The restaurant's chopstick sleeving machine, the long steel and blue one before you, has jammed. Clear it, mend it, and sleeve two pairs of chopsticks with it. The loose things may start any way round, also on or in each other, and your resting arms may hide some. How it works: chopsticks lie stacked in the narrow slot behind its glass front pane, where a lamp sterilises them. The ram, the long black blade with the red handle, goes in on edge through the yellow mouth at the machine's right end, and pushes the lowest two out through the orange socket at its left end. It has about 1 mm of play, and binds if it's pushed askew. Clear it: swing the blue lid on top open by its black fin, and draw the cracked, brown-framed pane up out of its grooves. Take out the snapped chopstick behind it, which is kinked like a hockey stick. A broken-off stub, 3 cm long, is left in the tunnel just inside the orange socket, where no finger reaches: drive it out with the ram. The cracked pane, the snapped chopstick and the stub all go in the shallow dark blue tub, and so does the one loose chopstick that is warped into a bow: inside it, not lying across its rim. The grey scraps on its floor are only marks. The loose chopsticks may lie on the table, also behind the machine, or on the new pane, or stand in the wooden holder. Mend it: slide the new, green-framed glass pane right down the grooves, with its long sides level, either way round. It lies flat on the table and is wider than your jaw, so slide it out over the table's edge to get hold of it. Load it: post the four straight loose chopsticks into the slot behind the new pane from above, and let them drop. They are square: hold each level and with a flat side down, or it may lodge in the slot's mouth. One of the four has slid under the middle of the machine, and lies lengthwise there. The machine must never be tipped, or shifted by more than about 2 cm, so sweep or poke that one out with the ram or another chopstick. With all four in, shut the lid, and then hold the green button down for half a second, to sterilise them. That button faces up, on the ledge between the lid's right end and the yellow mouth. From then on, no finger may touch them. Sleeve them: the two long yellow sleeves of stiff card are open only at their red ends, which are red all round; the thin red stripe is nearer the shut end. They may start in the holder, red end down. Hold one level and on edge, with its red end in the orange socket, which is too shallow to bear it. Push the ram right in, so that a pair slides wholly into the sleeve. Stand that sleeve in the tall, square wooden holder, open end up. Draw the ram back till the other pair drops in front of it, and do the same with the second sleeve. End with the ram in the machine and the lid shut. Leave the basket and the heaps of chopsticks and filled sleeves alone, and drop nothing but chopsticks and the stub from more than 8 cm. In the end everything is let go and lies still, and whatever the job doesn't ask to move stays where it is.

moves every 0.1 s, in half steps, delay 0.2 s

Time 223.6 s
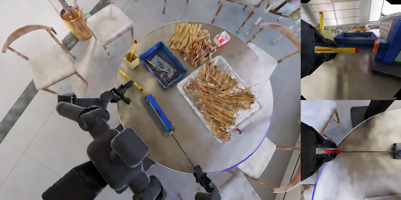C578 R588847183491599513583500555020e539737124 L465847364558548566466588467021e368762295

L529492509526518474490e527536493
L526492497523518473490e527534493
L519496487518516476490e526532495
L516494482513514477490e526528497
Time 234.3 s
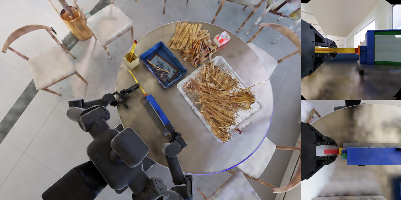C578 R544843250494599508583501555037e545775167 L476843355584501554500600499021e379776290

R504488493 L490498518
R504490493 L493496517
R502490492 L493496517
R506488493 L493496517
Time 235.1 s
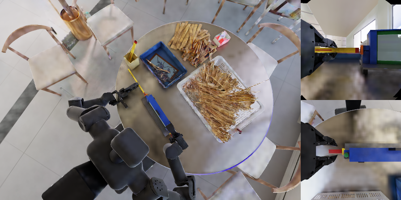C578 R545837249494599508583500555037e547772166 L474843357584501554500600499021e379775291

R504496495 L493496517
R504500495e511488497 L494496515
R502502494e509490497 L494496513
R504500495 L494496513
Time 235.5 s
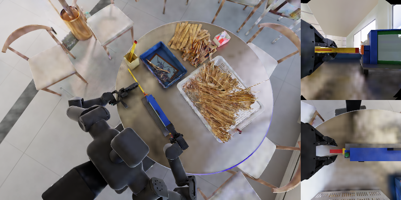C578 R545836248494599508584501555037e548772166 L474843357584501554500600499021e379775291

R502502494 L497498510
R502502494 L498498508
R501502496 L499498504
hold
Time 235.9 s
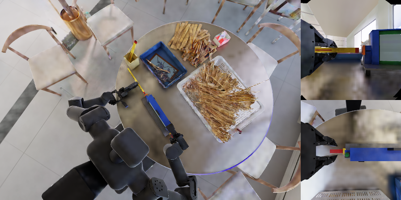C578 R545836248494600508584500555037e549771166 L474843359584501555500600499021e379775291

hold
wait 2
L503484505500496494490e501500498
L511440520498488479490e497500495
L514386536496478459490e493498489
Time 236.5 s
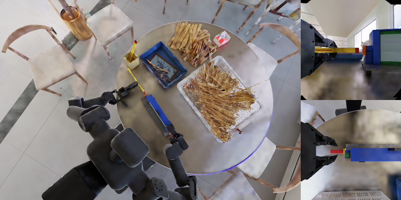C578 R545836248494600508584501555037e549771166 L474842360583499556501600500021e379775291

L507346546494468442490e491496487
L490330547490464435490e490496485
L473338542486464435490e487494481
L461358534483466439490e487494481
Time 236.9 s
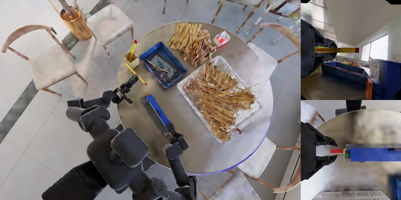C578 R545836248494600508584501555037e549771166 L474813370563474573539592499021e377775289

L458386521482472447490e490496485
L466418511485478460490e491496487
L479454502490488476490e495498490
L492482498497496491490e497500495
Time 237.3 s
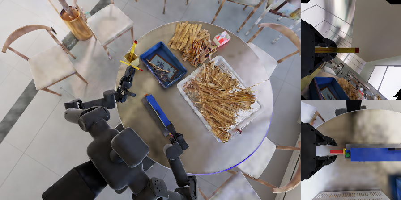C578 R545836248494600508584501555037e549771166 L465789376533465588571571501021e375773287

L496500499
hold
hold
hold
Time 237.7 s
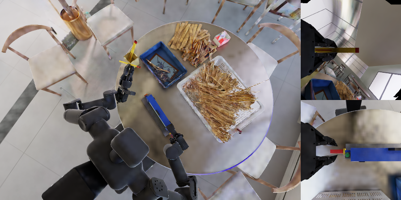C578 R545836248494600508584501555037e549771166 L464786376530465589574568502021e376774286

L496500507499496498490e504504501
L491496531495490490490e517514505
L486490562489480480490e536528513
L483484587486472471490e554538522
L486482596482470461490e568542531
L494484596477472458490e577542535
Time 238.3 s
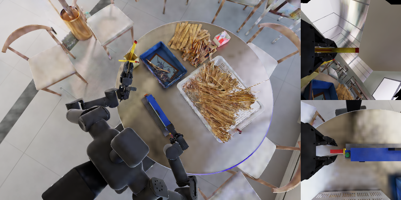C578 R545836248494600508584501555037e549771166 L461787387513471595581558506021e382778288

L507488590474474455490e585536538
L523488578472480454490e588530541
L537486565473486457490e582522539
L540484549478490462490e573514534
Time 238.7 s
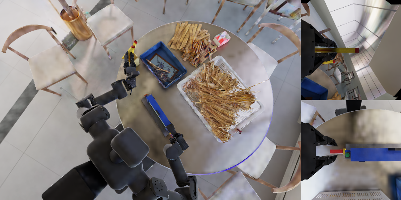C578 R545836248494600508584501555037e549771166 L462787404489492599594533513021e396785295

L538484534484496470490e557508527
L525488520491498481490e535502517
L510492509496498493490e516500509
L503498503
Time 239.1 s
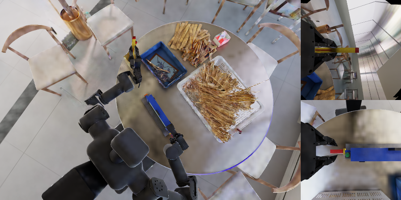C578 R545836248494600508584501555037e549771166 L469785411485508599598514514021e408787300

hold
hold
hold
L498514499
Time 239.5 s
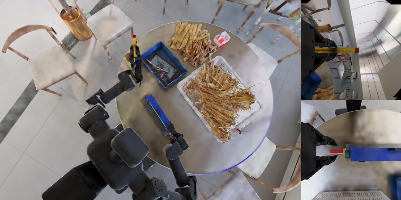C578 R545836248494600508584501555037e549771166 L469785412485509598598513514021e409787301

L496530499
L493556494
L493572489
L493566489
L492564491
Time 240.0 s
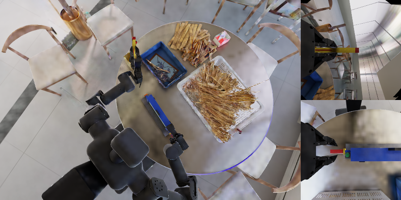C578 R545836248494600508584501555037e549771166 L468794411484508598598512514021e409788298

L492568491
L492566491
L492566491
L492568491
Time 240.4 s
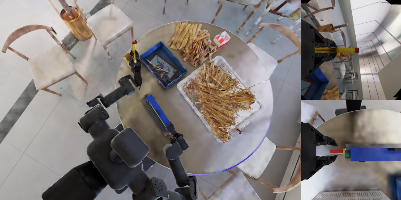C578 R545836248494600508584501555037e549771166 L466806410485508598598513514021e410790295

L495562490
L495548494
L497538497
L499522498500502500522
